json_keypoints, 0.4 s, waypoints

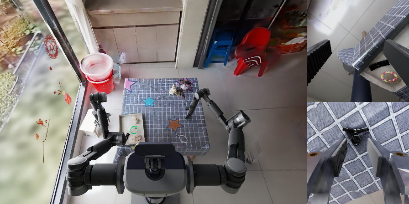R 579 -314 40, 0 1 -100, 87 -50 0, 32. L 446 413 159, -9 -1 -100, 66 -75 -5, 74. Camera -157 -2 1401, 55 1 -84, 0 -100 -1
{"right": {"points": [578.3, -315.7, 160.1, 556.2, -301.1, 40.3, 601.3, -326.9, 40.0]}, "left": {"points": [456.4, 414.1, 278.2, 477.0, 377.2, 156.4, 415.2, 447.9, 160.8]}}

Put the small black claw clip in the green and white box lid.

{"right": {"points": [576.2, -316.3, 138.3, 552.4, -301.8, 18.5, 600.2, -327.6, 18.2]}, "left": {"points": [456.3, 414.1, 278.2, 476.7, 377.4, 156.5, 415.4, 447.7, 160.8]}}
